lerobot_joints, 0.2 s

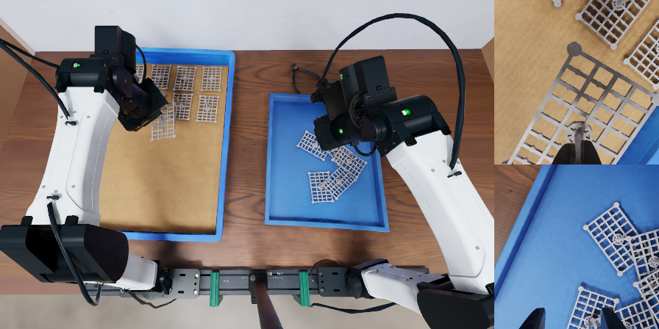R joints 17 86 85 -64 -3 -2, 330 -143 247, 40 17 -90, 34 -94 -3, 23. L joints 2 99 98 -71 2 -36, 383 249 237, 32 -1 -95, 55 -81 20, 3. Camera 55 28 794, 34 0 -94, 0 -100 0
{"right_j1.pos": 17.3, "right_j2.pos": 86.0, "right_j3.pos": 85.1, "right_j4.pos": -64.3, "right_j5.pos": -3.0, "right_j6.pos": -1.9, "right_grip.pos": 25, "left_j1.pos": 2.0, "left_j2.pos": 99.5, "left_j3.pos": 98.2, "left_j4.pos": -70.7, "left_j5.pos": 1.9, "left_j6.pos": -35.8, "left_grip.pos": 3}

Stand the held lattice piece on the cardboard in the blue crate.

{"right_j1.pos": 16.0, "right_j2.pos": 81.9, "right_j3.pos": 83.1, "right_j4.pos": -66.0, "right_j5.pos": 4.6, "right_j6.pos": 12.3, "right_grip.pos": 26, "left_j1.pos": 7.1, "left_j2.pos": 108.5, "left_j3.pos": 110.9, "left_j4.pos": -79.5, "left_j5.pos": -3.4, "left_j6.pos": -20.6, "left_grip.pos": 0}
